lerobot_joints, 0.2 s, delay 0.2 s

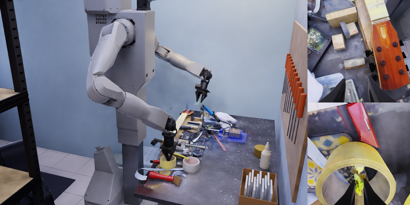R joints -22 -63 68 99 64 31 48, 369 -334 45, 1 0 -100, 14 99 0, 11. L joints -4 59 -19 -94 -4 -10 75, 399 363 161, -14 -51 -85, -97 25 0, 30. Torso joints -62. Base. Camera 771 -1726 912, -31 89 -34, 94 33 0
{"right_j1.pos": -21.8, "right_j2.pos": -63.0, "right_j3.pos": 68.2, "right_j4.pos": 98.6, "right_j5.pos": 64.2, "right_j6.pos": 31.4, "right_j7.pos": 48.2, "right_grip.pos": 12, "left_j1.pos": -3.5, "left_j2.pos": 58.7, "left_j3.pos": -19.1, "left_j4.pos": -94.1, "left_j5.pos": -4.1, "left_j6.pos": -9.8, "left_j7.pos": 75.3, "left_grip.pos": 33, "t1.pos": -61.8, "forward.pos": 0.0, "left.pos": 0.0, "turn_left.pos": 0.0}

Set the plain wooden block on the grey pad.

{"right_j1.pos": -21.7, "right_j2.pos": -63.0, "right_j3.pos": 68.2, "right_j4.pos": 98.6, "right_j5.pos": 64.2, "right_j6.pos": 31.6, "right_j7.pos": 47.9, "right_grip.pos": 29, "left_j1.pos": -3.5, "left_j2.pos": 58.7, "left_j3.pos": -19.1, "left_j4.pos": -94.1, "left_j5.pos": -4.1, "left_j6.pos": -9.8, "left_j7.pos": 75.3, "left_grip.pos": 33, "t1.pos": -61.8, "forward.pos": 0.0, "left.pos": 0.0, "turn_left.pos": 0.0}
